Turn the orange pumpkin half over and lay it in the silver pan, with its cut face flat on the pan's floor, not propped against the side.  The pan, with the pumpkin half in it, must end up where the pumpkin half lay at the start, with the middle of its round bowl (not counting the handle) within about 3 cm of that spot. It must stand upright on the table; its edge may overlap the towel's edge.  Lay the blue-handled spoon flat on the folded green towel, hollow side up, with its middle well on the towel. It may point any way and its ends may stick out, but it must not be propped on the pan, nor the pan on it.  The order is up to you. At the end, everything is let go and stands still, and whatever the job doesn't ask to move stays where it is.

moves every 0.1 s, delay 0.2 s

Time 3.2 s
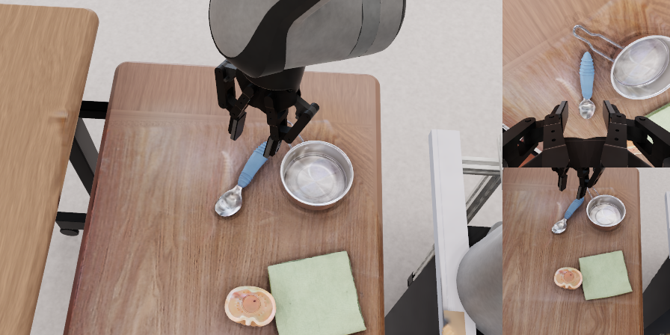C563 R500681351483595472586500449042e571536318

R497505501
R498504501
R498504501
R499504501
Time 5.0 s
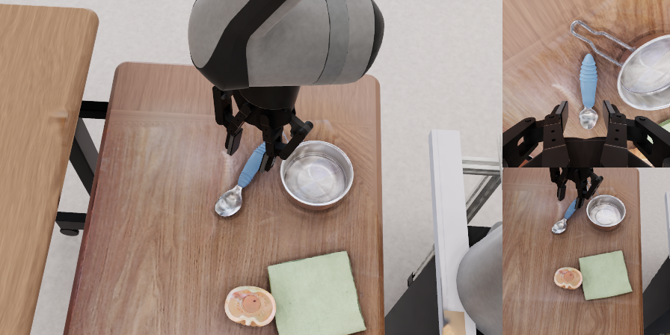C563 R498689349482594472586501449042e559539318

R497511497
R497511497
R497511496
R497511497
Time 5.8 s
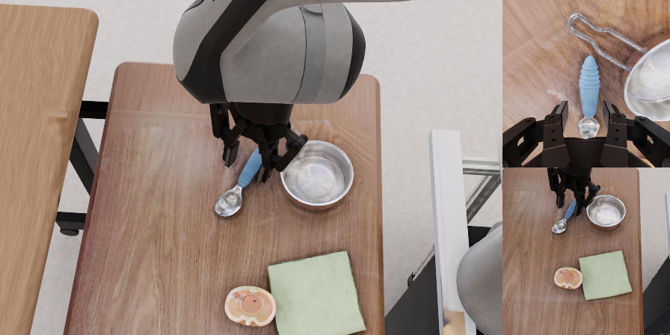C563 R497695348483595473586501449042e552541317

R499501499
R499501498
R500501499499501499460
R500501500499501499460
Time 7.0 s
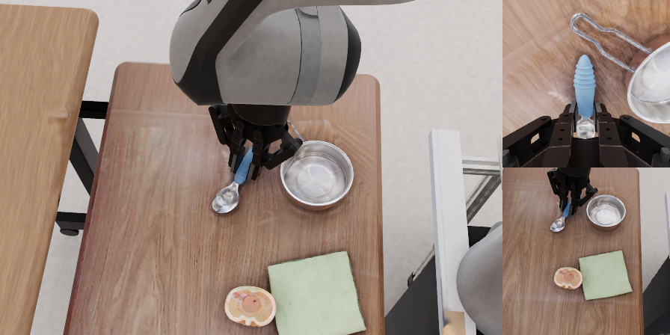C563 R497696348483595473586501449018e551542317

R501500498
R500500498
R500500498
R500500498
R500500498
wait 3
R501484499
R501468499
R502456497501497500490
R502448493501495502490
R507455481500489504490
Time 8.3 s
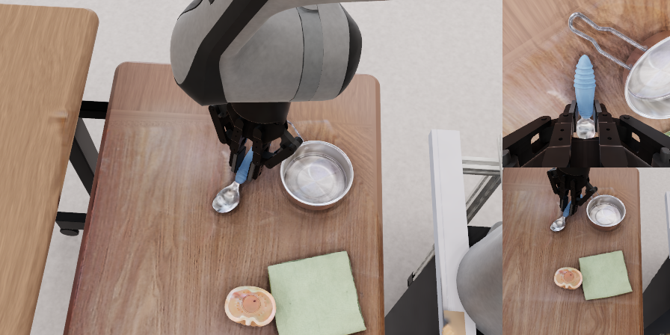C563 R497694348486595472586498449018e553541317

R512465472500484504490
R518478465500479504490
R520487463500476503490
R519491461501473503490
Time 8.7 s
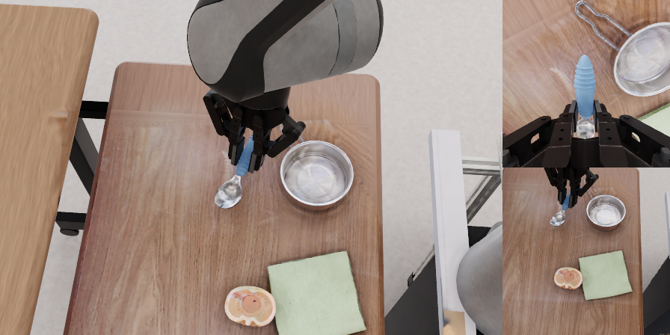C563 R498684344488595470591498458018e566537317

R518493461501471503490
R517493461501470504490
R517493462501470504490
R517493462501470505490
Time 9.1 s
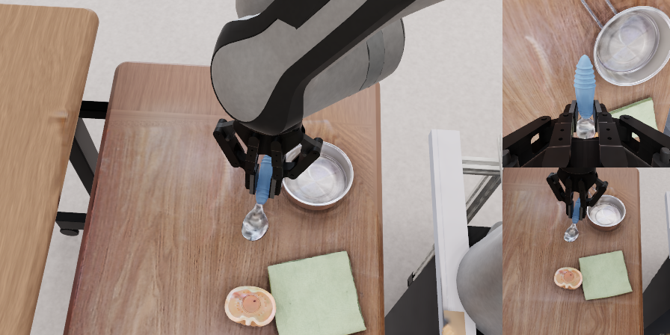C563 R504683334497594467598496480018e573536316

R517493462500470505490
R517493462500470505490
R517493463500470505490
R516493463500469505490
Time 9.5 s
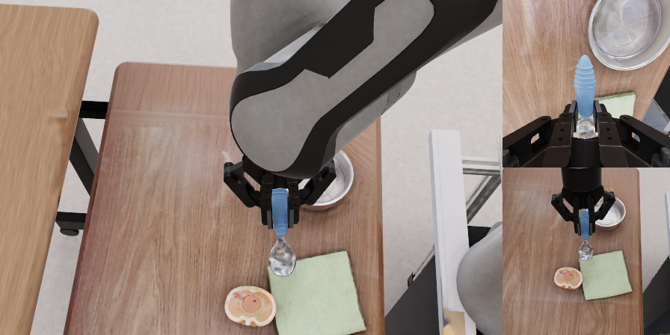C563 R509683323506594467600496507018e577535315

R516494463500469505490
R515499465500471505490
R514504469500473505490
R510504479500480504490
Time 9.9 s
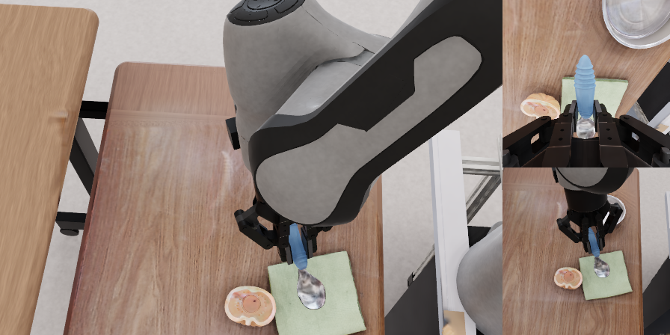C563 R513683314513594468595497531018e580535314

R505509488501486504490
R500513495501491505490
R498517499501493505490
R498518499501495504490
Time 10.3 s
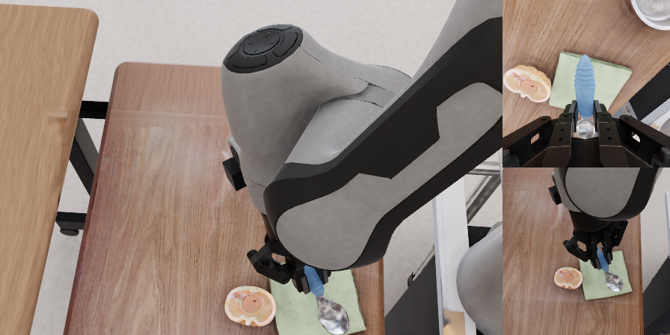C563 R518684305519594471587497549018e580535313

R497517501501495504490
R497515501501496504490
R495514502501496504490
R495512502501496504490
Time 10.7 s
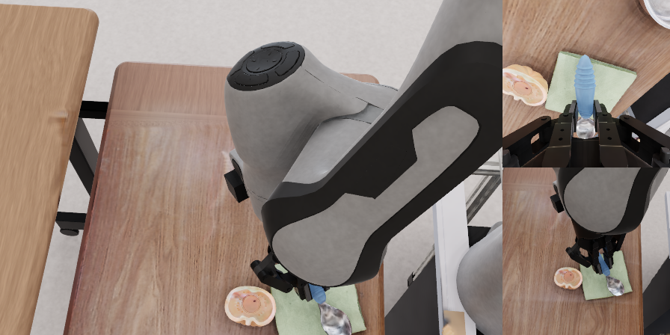C563 R519688304520594471586498551018e575535312

R494512502501496504490
R493509502502496504490
R492506503502496504490
R491503504502497504490
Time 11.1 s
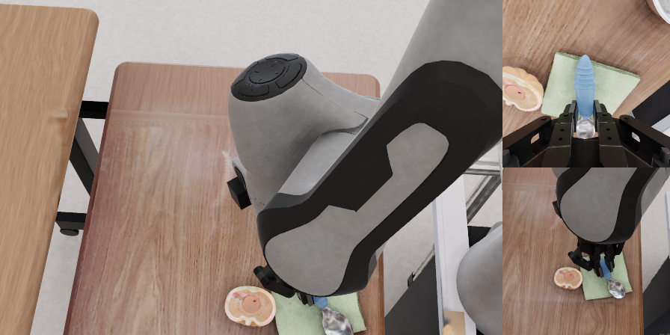C563 R520692304520594471585498552018e570536311

R491501503501497504490
R491501503501497504490
R491501503501497504490
R493501502501498504490
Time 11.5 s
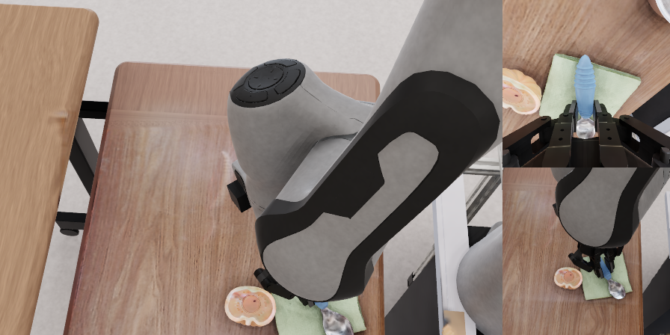C563 R519693304520594472585498553018e569536311

R496501502
hold
hold
hold
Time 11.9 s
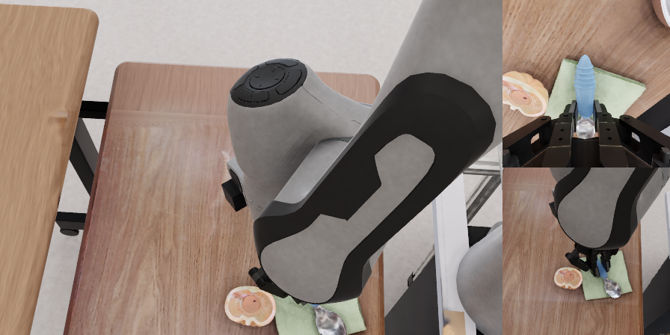C563 R517693304517595473584500554018e568536311

hold
hold
R501500499500500500520
R501500499500500500520
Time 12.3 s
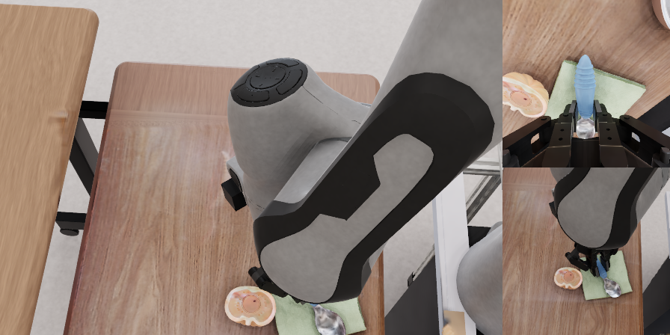C563 R517693305517595473584501555018e568536311

R501500499500500500520
R501500499500500500511
hold
hold
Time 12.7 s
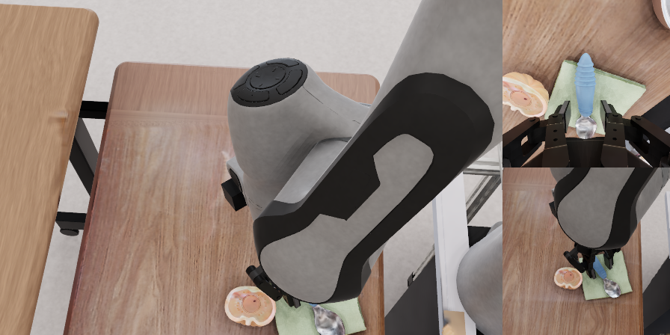C563 R517693305517595473584501554036e568536311

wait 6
R499484500
R499469500499501499500
R496464500495505499504
R493463500491510499500
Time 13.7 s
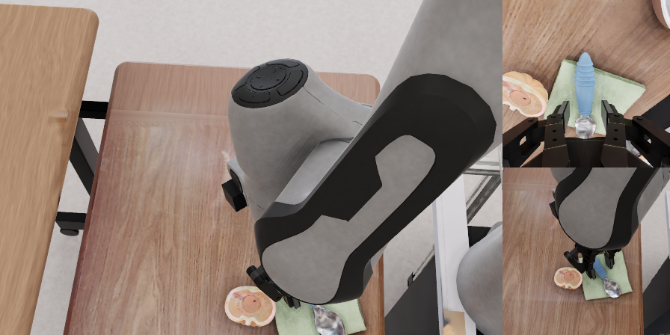C563 R517692305518595473583500555039e569536311

R489473502487515498510
R487483503485519496507
R484491503483521495512
R482497504482520495507
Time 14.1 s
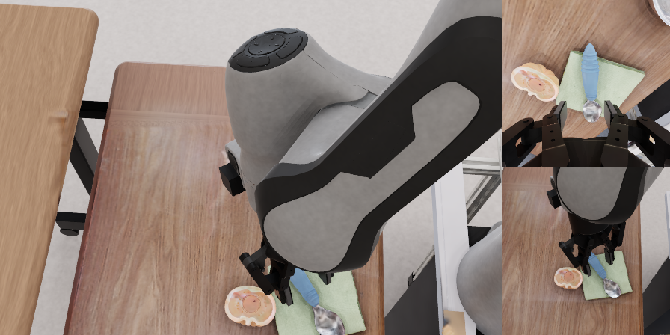C563 R515685303515592465588504548048e577535314

R481501505482519494512
R480503506482518494507
R479505506482518494511
R479505506481518494507
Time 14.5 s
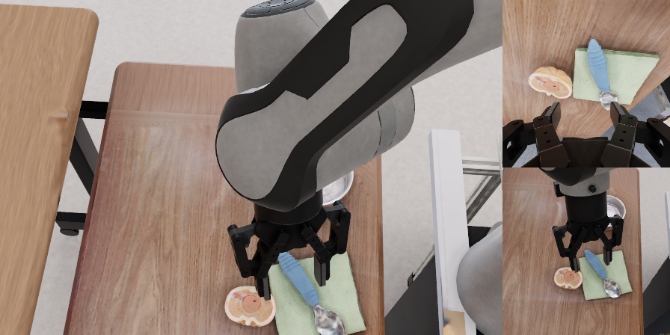C563 R511683303508584446596508526062e573536315

R480505507482517495512
R482504508484515495507
R483504509486513496500
R484502508487512497507
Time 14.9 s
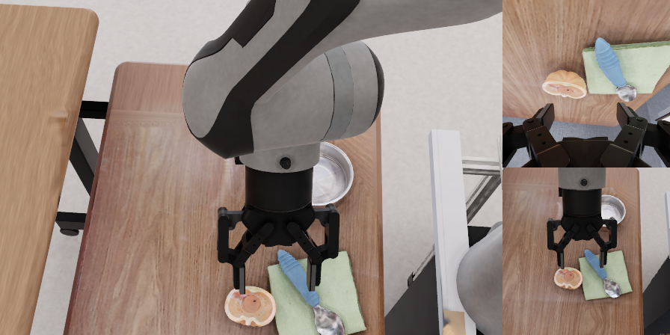C563 R507684302499573432600506505076e562538314

R485502507487511497507
R486501506487511498500
R488501506489509498500
R491500507492506499500
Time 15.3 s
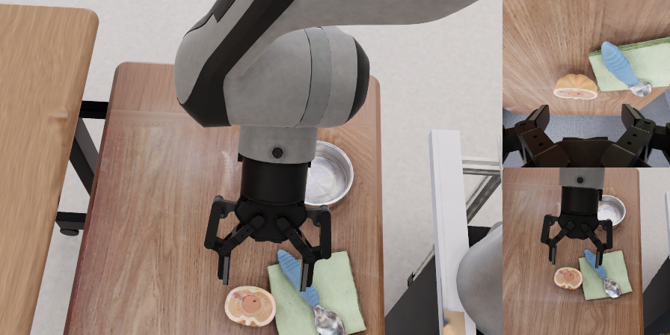C563 R503685302493566425600503493085e554540314

R494499506495503499500
R495497505496501500500
R495496504497500500500
R495496504497500500500
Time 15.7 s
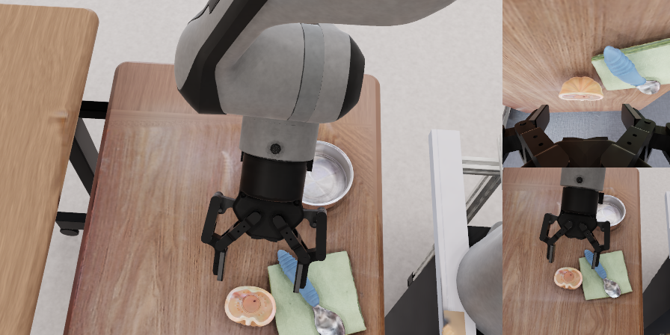C563 R502687303488561422599500485085e549542314

R497497504
R499499504
R501500502
R502501501
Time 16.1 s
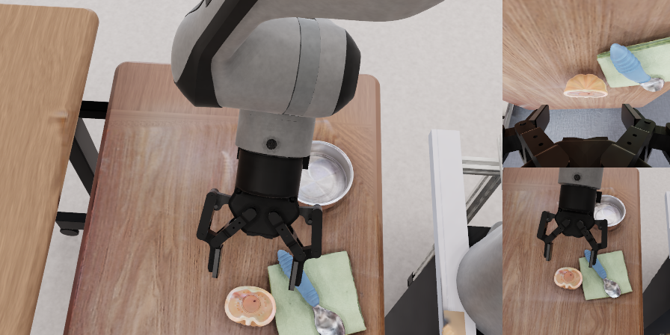C563 R500686303488560421599500485085e548542314

R502500500
R502500499
R502499499
hold
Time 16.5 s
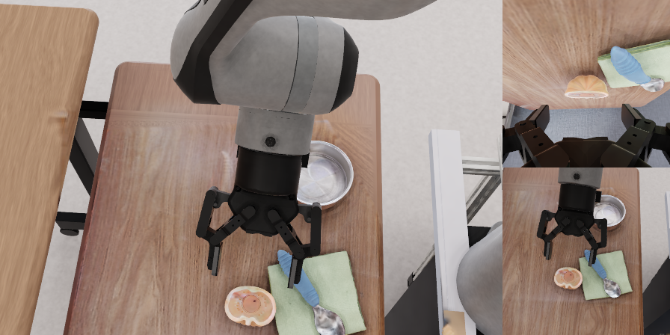C563 R500686304487559420599500484085e547543314

hold
hold
hold
hold
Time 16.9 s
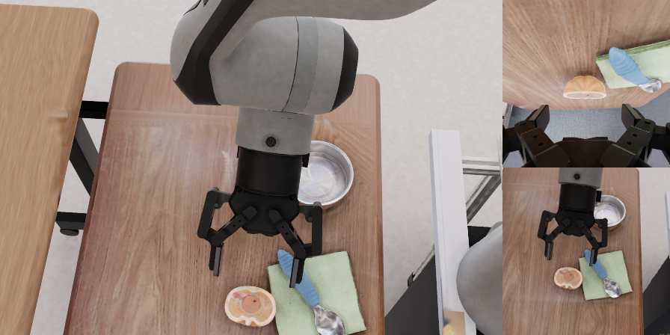C563 R500686304489559420599500486085e547543314

R499505494500499501500
R498509490500497501500
R498513487500496501500
R497513489
R496515491
R495515493
R495515493
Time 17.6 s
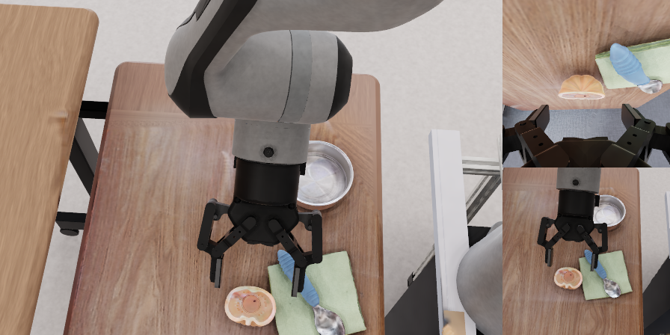C563 R501687301492559420599500490085e546544314

R495514493
R495514492
R495514492
R495513494
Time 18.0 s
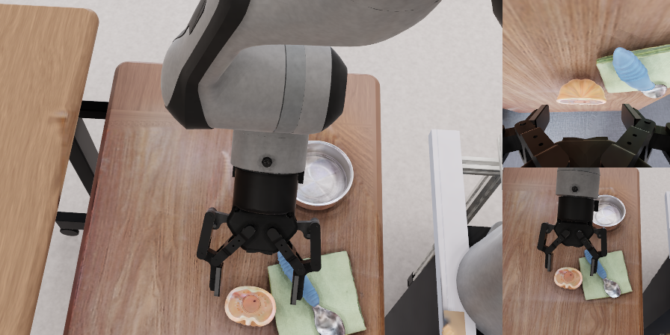C563 R501690299492559419600500490085e543545313

R495511496
R495509498
R496508498
R496507498
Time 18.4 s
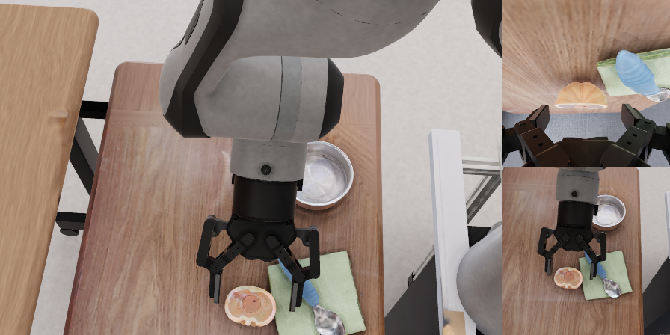C563 R501691298492558419600499490085e541546312

R497506498
R498505499
R499503501501500500460
R500502502501500500460
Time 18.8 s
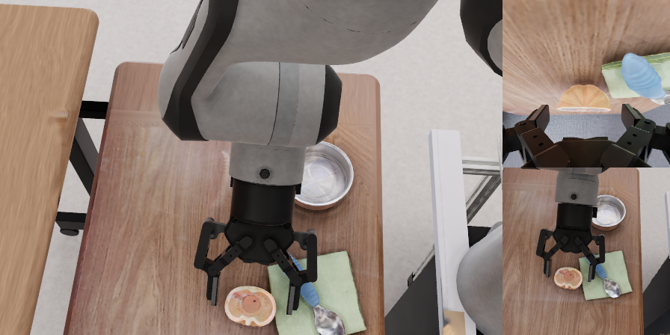C563 R500692297491558419599500489085e540547312

R500500502501500500460
R500500502500500500460
R500499501500500500460
R501499501500500500460
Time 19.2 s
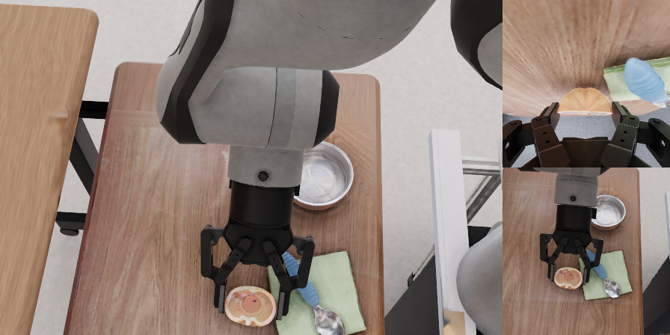C563 R499693297491559420599500490062e539547311

R501499501500500500460
R501500501500500500460
hold
hold
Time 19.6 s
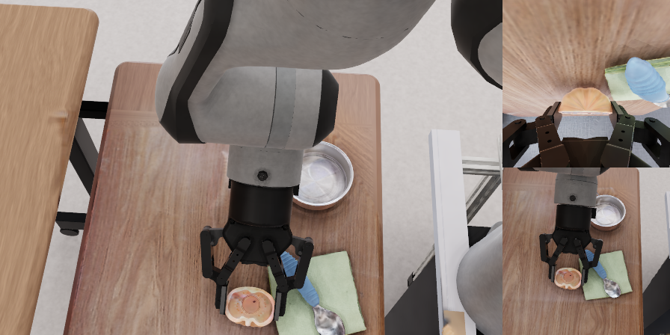C563 R499693297491559420599500490056e539547311

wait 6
R501489501
R501479501
R501470500
R501461498
R502465496497515481490
R503472494495528463490
R504481493493538449490
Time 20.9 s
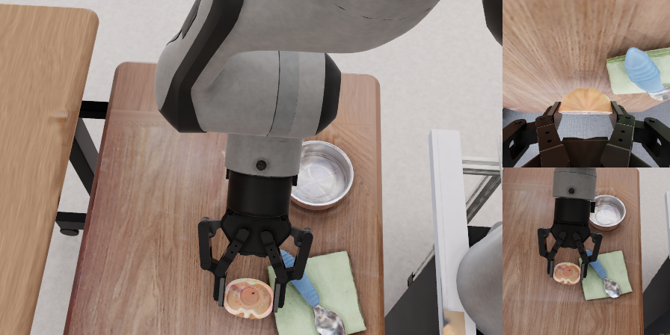C563 R499689299491559420599500489056e543545312

R506488493492541442490
R506492493492543439490
R505493494492544437490
R504493494492544437490
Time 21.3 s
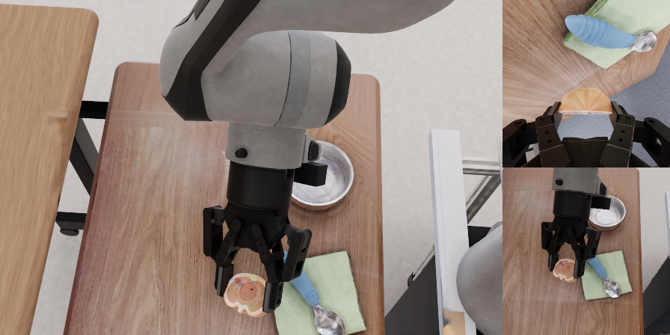C563 R498685299490559420584462461056e548542313

R504492494492544436490
R504492494492545436490
R503492494492546435490
R503492495491546435490
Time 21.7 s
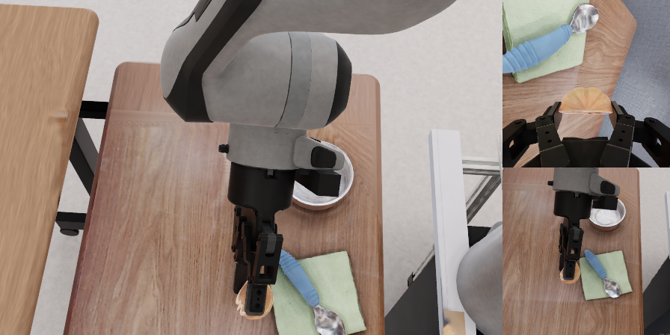C563 R499685299490559420524423441056e548542313

R503492494491547434490
R503492494491547434490
R503492494491547434490
R503492493491547433490
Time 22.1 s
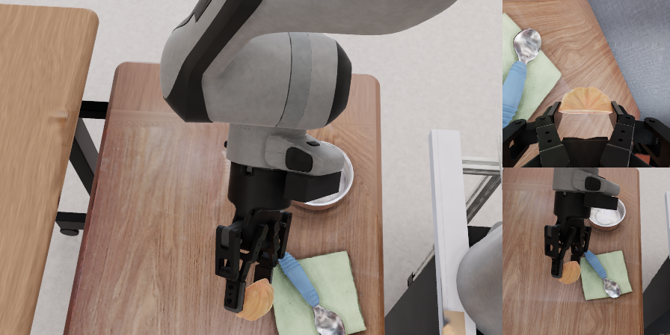C563 R499685299491559420442431456056e548542313

R503492493491548433490
R492498494486533450490
R481505495481520469490
R472511497478509485490
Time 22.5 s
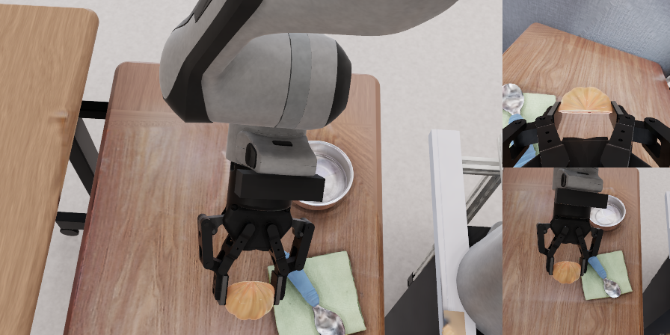C563 R499685299491559420402479496056e547543313

R468519501479504492490
R470523502482502495490
R478519500487500497490
R483516498489499499490
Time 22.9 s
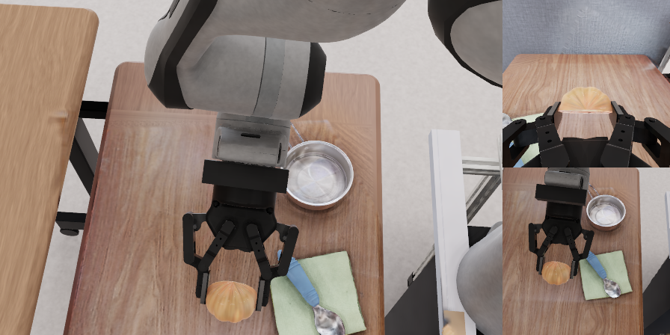C563 R493685298489545412401497510056e536549313

R485512497491499500490
R485508496491500501490
R486506497492500501490
R488505497492501501490
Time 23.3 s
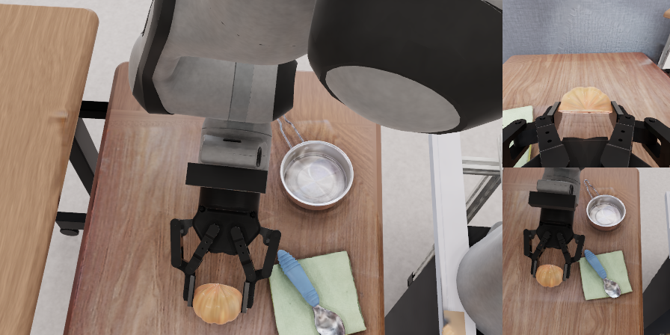C563 R489691298491538408400500510056e525559314

R489505497492501501490
R489505497493501501490
R489504497493500501490
R491501497494500501490
